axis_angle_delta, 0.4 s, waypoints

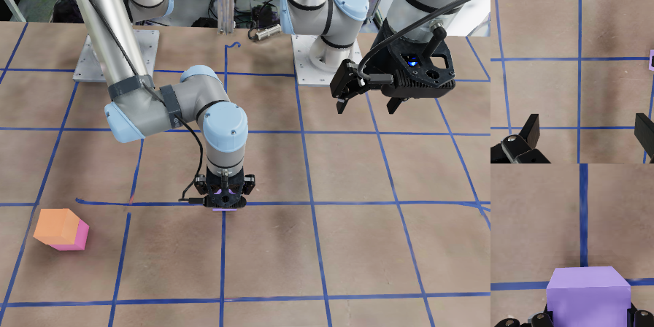R 551 -2 55, -1 0 -100, 1 -100 0, 55. L 525 245 366, 0 0 -100, 0 -100 0, 86. Camera 883 -2 795, -50 6 -86, 3 100 6

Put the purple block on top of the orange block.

right position: 3.5 -14.0 12.1; rotation: 0.31 -0.95 -0.04 0.3; gripper: 1.5
left position: 0.0 0.0 0.0; rotation: 0.56 -0.81 0.15 0.1; gripper: 8.6
